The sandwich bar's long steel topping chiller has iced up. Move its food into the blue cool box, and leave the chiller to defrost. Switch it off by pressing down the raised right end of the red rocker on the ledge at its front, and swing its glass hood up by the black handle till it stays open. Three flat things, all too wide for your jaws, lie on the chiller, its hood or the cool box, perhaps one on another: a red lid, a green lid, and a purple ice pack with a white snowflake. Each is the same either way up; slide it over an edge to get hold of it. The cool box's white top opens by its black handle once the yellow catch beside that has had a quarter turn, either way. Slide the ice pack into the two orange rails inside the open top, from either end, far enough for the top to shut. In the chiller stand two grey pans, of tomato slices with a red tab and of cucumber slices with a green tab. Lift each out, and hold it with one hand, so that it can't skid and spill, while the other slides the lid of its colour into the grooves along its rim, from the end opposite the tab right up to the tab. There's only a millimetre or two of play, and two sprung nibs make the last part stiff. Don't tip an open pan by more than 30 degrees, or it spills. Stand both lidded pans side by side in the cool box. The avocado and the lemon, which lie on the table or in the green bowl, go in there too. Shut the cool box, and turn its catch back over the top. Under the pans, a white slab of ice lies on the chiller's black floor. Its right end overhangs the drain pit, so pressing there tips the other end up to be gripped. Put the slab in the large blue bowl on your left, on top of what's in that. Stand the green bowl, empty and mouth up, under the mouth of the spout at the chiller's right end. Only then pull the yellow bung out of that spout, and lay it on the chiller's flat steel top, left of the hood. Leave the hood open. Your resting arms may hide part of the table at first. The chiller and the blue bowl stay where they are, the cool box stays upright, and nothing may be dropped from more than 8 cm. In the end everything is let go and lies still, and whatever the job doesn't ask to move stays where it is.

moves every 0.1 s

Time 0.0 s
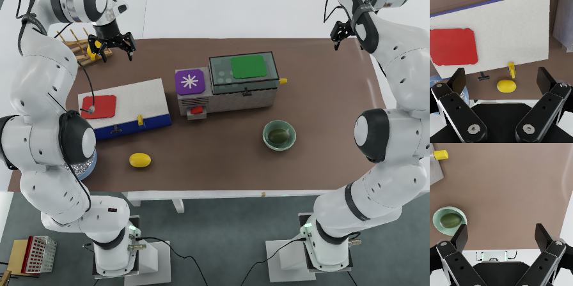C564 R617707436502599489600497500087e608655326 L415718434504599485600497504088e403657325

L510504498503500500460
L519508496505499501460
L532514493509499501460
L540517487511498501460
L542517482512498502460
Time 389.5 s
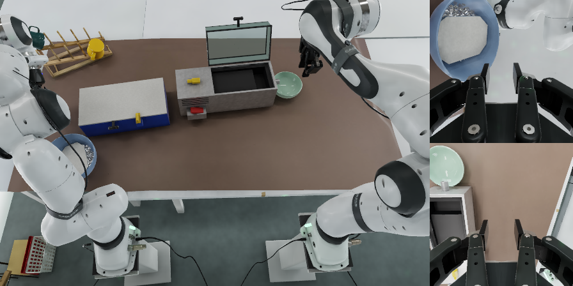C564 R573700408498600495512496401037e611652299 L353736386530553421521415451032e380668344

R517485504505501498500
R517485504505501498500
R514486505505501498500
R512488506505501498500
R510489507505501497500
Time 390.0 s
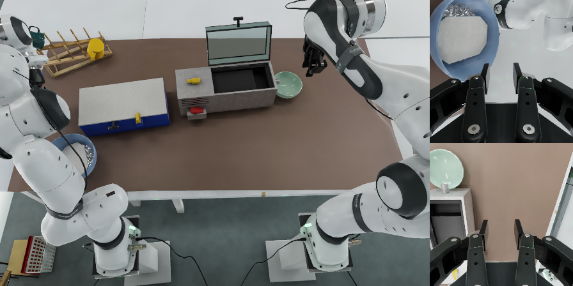C564 R575699407498600496512496401037e611652298 L353736386530553421521415451032e380668344

R509490507505501497500
R509490507505501497500
R508490507505501498500
R506490506504501499500
R503492506504501499500
R501495506
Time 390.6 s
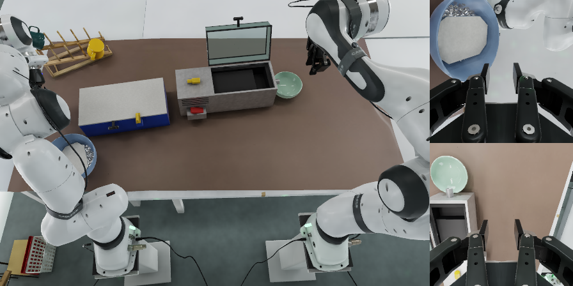C564 R578697407500600499511499401037e612652297 L353736386530553421521415451032e380668344

R499497505
R498499503
R498500502
R498500502
R498500502
R498500502
R498500501
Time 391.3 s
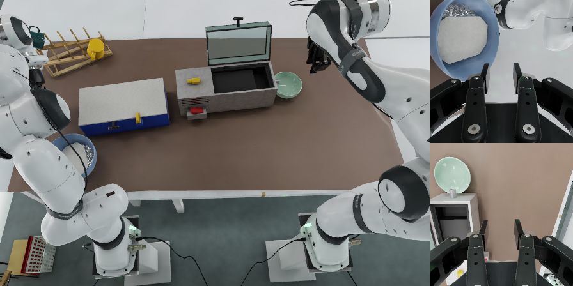C564 R578696408500600501511500401037e612652296 L353736386530553421521415451032e380668344

R498500501
R498500501
R499501501
hold
hold
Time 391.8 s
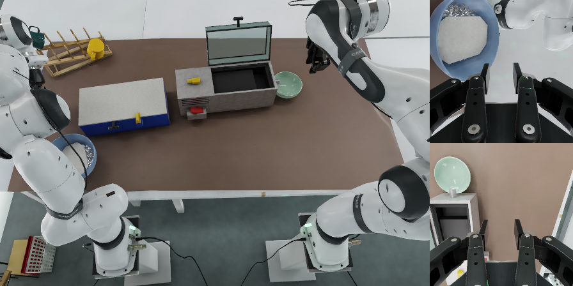C564 R578696408501600501511500401037e612652297 L353736386530553421521415451032e380668344

hold
hold
hold
hold
hold
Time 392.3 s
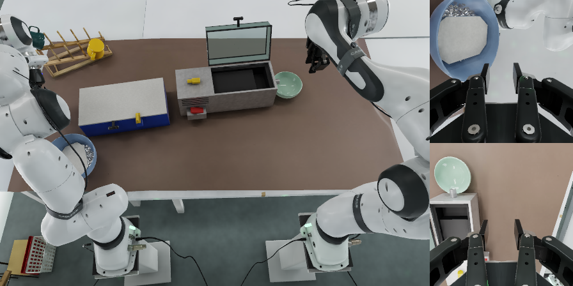C564 R578696409501600500511500401037e612652297 L353736386530553421521415451032e380668344

hold
hold
hold
hold
hold
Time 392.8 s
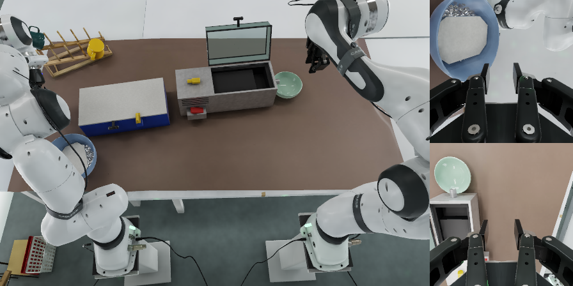C564 R578696409501600500511500401037e612652297 L353736386530553421521415451032e380668344

hold
hold
hold
hold
hold
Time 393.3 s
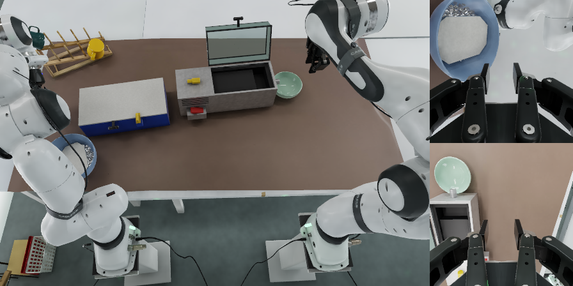C564 R578696409501600500511500401037e612652297 L353736386530553421521415451032e380668344

done
